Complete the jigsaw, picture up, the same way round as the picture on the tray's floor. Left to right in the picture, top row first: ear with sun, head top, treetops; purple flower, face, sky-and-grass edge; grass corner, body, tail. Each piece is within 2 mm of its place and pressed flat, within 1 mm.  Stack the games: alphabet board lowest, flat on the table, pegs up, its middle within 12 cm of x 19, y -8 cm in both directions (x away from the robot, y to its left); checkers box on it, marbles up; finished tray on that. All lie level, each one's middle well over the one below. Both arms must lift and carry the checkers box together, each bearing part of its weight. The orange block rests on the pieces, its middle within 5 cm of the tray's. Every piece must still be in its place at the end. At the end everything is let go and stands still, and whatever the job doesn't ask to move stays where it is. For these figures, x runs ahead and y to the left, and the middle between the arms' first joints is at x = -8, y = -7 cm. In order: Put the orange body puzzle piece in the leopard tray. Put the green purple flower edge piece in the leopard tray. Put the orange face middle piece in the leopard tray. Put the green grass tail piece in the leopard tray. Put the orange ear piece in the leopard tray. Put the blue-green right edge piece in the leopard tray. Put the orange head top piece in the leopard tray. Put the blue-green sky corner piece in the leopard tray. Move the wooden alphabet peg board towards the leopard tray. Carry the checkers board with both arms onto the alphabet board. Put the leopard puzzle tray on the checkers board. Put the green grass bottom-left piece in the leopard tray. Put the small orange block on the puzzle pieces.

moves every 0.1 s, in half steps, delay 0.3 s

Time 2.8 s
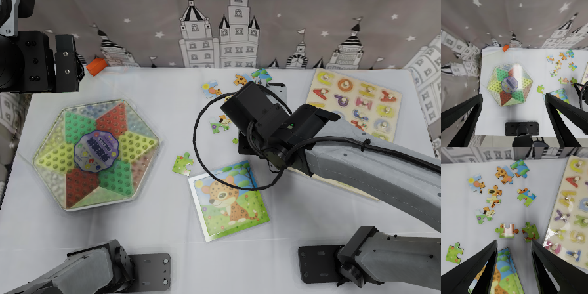C570 R520653313500588547600502497053 L438595313498588547600500505098

R489524512510506503500
R493528510507506500500
R495526506506504499500
R494520508507504500500
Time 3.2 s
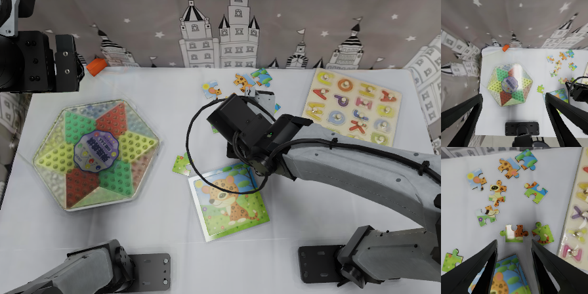C570 R516659314500587549600504494053 L438595313498588547600500505098

R496512505506504499500
R498512506506504499500
R501514506
R502518504
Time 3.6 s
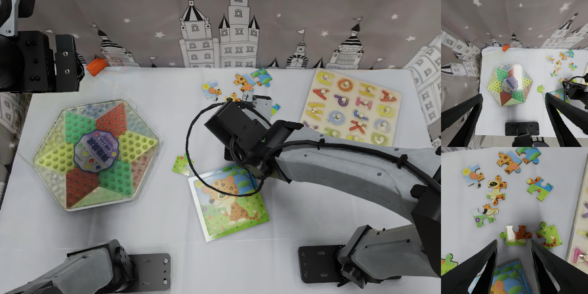C570 R515663314500587550600504493053 L438595313498588547600500505098

R503518502
R502512504
R501504506
R502502504
